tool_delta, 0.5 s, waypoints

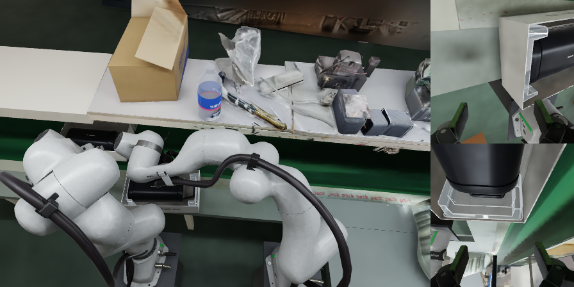R -117 1057 493, 64 77 -2, -5 6 100, 91. L -465 1090 453, 42 89 -17, 90 -42 -3, 91. Camera 1225, 1 85 52, 100 -1 0

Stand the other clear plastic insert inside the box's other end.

R501502501500499501499 L500500500500500500500
